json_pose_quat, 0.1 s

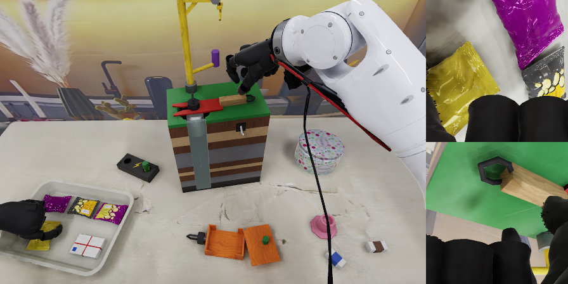R 578 -66 326, -6 42 -90, -99 -15 0, 30, tips -33 -125 207, -20 -154 204, -30 -119 117, -5 -123 123, 0 -119 94. L 404 465 24, 22 3 -98, 12 -99 0, 58, tips -24 104 223, -12 172 215, -11 112 130, -3 124 111, 16 121 105. Camera 71 -10 673, 69 2 -72, -2 -100 -4
{"right": {"position": [0.578, -0.066, 0.326], "rotation": [0.144, -0.739, 0.637, 0.166], "gripper": 0.030, "thumb": [-0.033, -0.125, 0.207], "index": [-0.020, -0.154, 0.204], "middle": [-0.030, -0.119, 0.117], "ring": [-0.005, -0.123, 0.123], "little": [0.000, -0.119, 0.094]}, "left": {"position": [0.404, 0.465, 0.024], "rotation": [0.008, -0.992, -0.058, -0.110], "gripper": 0.058, "thumb": [-0.024, 0.104, 0.223], "index": [-0.012, 0.172, 0.215], "middle": [-0.011, 0.112, 0.130], "ring": [-0.003, 0.124, 0.111], "little": [0.016, 0.121, 0.105]}}

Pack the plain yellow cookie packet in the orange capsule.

{"right": {"gripper": 0.031, "index": [-0.019, -0.153, 0.204]}, "left": {"position": [0.405, 0.463, 0.025], "rotation": [0.007, -0.992, -0.057, -0.113], "gripper": 0.060, "index": [-0.012, 0.171, 0.215]}}
